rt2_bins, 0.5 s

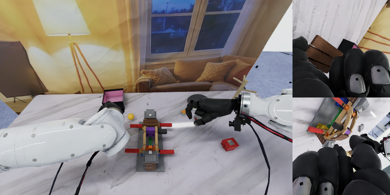R 442 -175 235, -37 66 -65, -93 -26 26, 21, tips -54 -115 189, -42 -143 198, -50 -116 104, -25 -109 113, -14 -106 107. L 495 164 164, 13 40 -91, 99 2 15, 65, tips -41 97 214, -24 172 218, -23 116 122, -2 109 119, 11 106 112. Camera 164 -9 619, 72 1 -69, 0 -100 -2

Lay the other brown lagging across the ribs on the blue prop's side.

0 128 128 128 128 128 128 194 128 128 128 128 127 128 128 128 128 128 128 128 128 128 128 117 97 143 143 127 58 193 128 128 128 128 128 128 128 128 128 128 128 128 128 128 128
